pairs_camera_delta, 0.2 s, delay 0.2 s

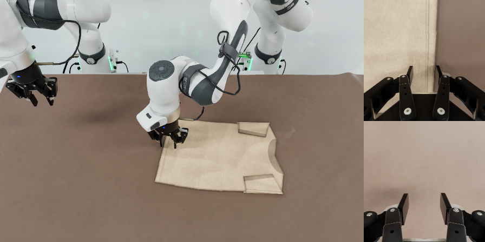R -432 -60 875, -2 60 80, -100 4 -5, 46. L -47 82 997, 2 63 78, -99 -12 12, 47. Camera 877, 2 -60 -80

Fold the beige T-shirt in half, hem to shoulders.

R: position x=+0 y=+0 z=+0 grip=-1 | L: position x=-12 y=+1 z=+10 rotation rx=+1.9 ry=-1.6 rz=+0.9 grip=-1
